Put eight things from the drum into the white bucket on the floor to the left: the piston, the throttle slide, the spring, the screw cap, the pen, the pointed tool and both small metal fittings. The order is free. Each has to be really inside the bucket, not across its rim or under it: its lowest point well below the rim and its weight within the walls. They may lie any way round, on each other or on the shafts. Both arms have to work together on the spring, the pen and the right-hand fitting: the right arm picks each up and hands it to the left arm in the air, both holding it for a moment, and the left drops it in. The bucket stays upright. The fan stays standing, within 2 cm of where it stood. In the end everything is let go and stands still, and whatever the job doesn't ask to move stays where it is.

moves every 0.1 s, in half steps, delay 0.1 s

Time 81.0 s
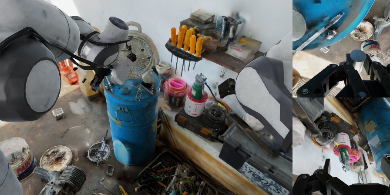C543 R573608366495587549400498493088e569565215 L443647418463591518474509404026e445543299

L420518496504508504490
L418518497506508504490
L410522497506510504490
L424518496504508504490
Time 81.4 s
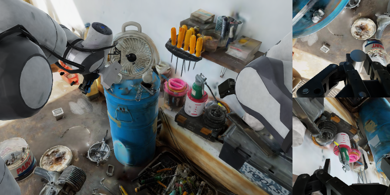C543 R573608366495587549400498493088e569565215 L432651418466592521472511405026e442542298

L422520496504508504490
L420520496506508504490
L412524497506510504490
L426520496504508504490
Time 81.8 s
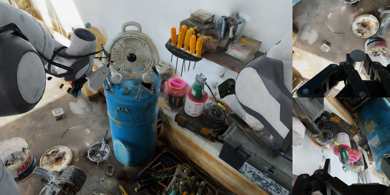C543 R573608366495587549400498493088e569565215 L421656417468592524470514406026e440542297

L424522496504508504490
L422526498504508504490
L414530499504510502490
L428528500502508504490
